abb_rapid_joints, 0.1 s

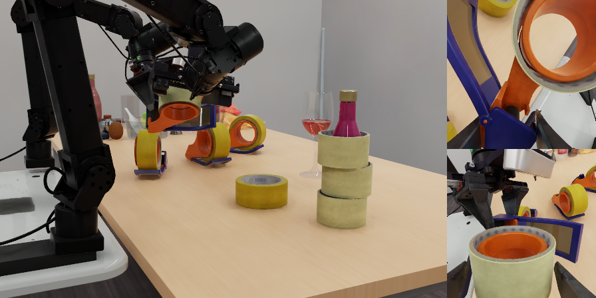R joints 13 77 57 -40 -63 -47, 246 -88 207, -2 92 -39, 98 -7 -21, 87. L joints -39 84 67 -43 31 -7, 221 13 169, -1 -67 -74, -63 -57 53, 46. Camera -103 -1048 288, 41 89 -18, 91 -42 0
T_ROB_R: MoveAbsJ [13.5,77.3,57.5,-40.4,-63.2,-47.4], vmax, fine, tool0;
T_ROB_R: g_MoveTo 87.1;
T_ROB_L: MoveAbsJ [-39.5,83.6,67.0,-43.4,30.7,-7.4], vmax, fine, tool0;
T_ROB_L: g_MoveTo 46.0;

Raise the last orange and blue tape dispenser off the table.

T_ROB_R: MoveAbsJ [15.1,76.9,56.1,-35.3,-62.3,-43.6], vmax, fine, tool0;
T_ROB_R: g_MoveTo 87.8;
T_ROB_L: g_MoveTo 0.0;
